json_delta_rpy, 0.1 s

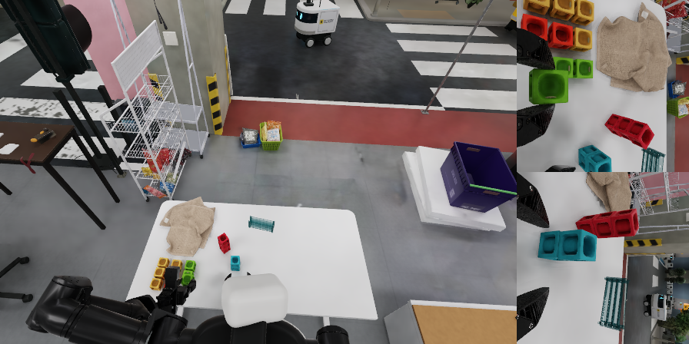R 378 93 56, 92 14 -37, 15 -99 1, 76. L 292 313 150, 66 -3 -75, -3 -100 2, 44. Camera -74 -26 1335, 66 4 -75, 8 -100 1

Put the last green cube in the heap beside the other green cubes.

{"right": {"position": {"x": 4.9, "y": 1.1, "z": -5.8}, "rotation": {"roll": 0.2, "pitch": -0.2, "yaw": -1.1}, "grip": 0.84}, "left": {"position": {"x": 2.8, "y": 7.6, "z": -20.6}, "rotation": {"roll": 0.1, "pitch": -0.4, "yaw": 0.1}, "grip": 0.22}}
